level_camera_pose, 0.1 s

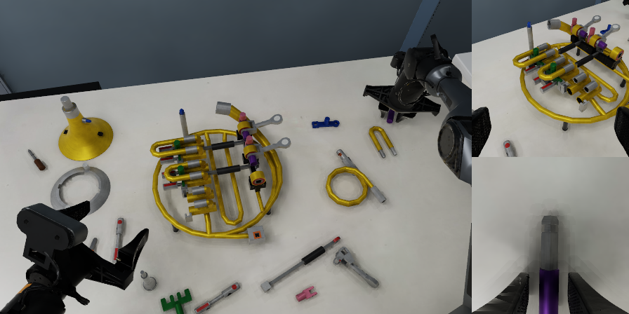R 377 720 604, 9 97 23, 93 0 -37, 30. L -186 538 237, 39 42 82, 90 0 -43, 100. Camera 736, 0 83 55, 100 0 0
R594680401509597523593500463030 L454635309539542582590500457100

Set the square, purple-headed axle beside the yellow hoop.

R594680401509597523593500463012
